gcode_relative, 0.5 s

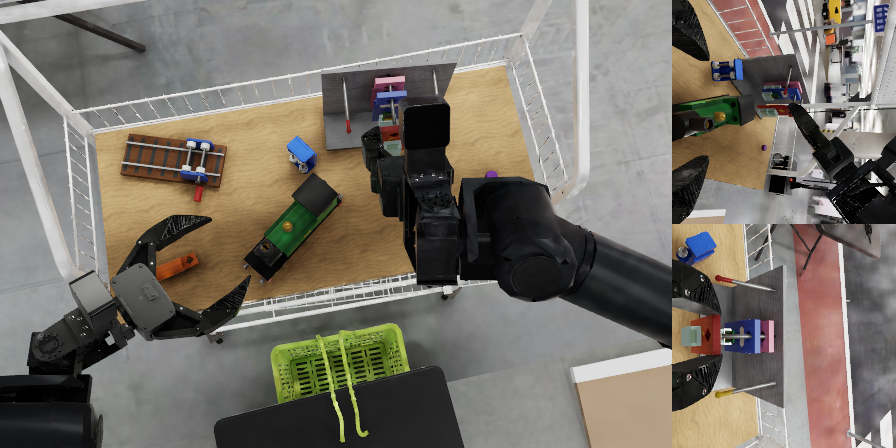R 495 -179 185, 74 -10 -67, -13 -99 0, 40. L 398 53 171, 38 -89 -25, -92 -39 0, 94. Camera 205 -27 979, 23 -6 -97, -24 -97 0

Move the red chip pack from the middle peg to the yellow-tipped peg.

T1 G91 G1 X-7.8 Y1.7 Z0.9 A0.0 B0.0 C0.0 S0.0
